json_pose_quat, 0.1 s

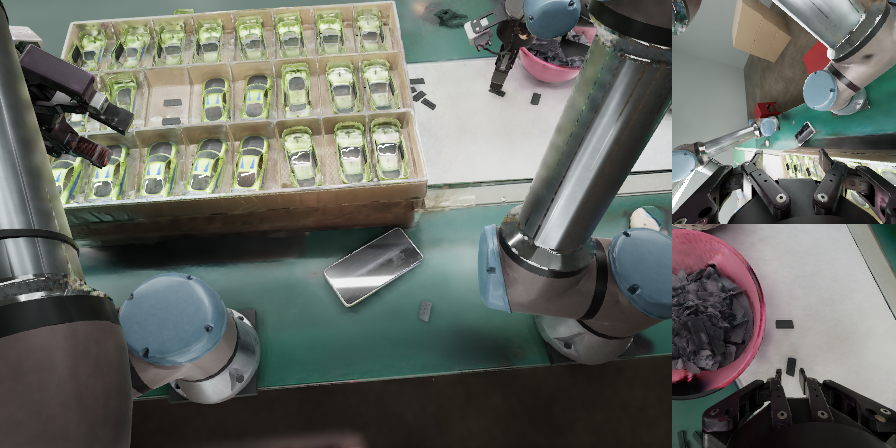R 514 -289 39, 0 0 -100, -88 48 0, 31. L 143 320 378, -23 -75 -62, 18 59 -79, 87. Camera -196 112 788, 47 -3 -88, -9 -100 -1
{"right": {"position": [0.514, -0.289, 0.039], "rotation": [0.000, 0.508, -0.861, -0.001], "gripper": 0.031}, "left": {"position": [0.143, 0.320, 0.378], "rotation": [0.064, -0.131, -0.889, 0.433], "gripper": 0.087}}

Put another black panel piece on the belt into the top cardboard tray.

{"right": {"position": [0.512, -0.288, 0.037], "rotation": [0.001, 0.509, -0.860, -0.001]}, "left": {"rotation": [0.064, -0.131, -0.889, 0.434]}}
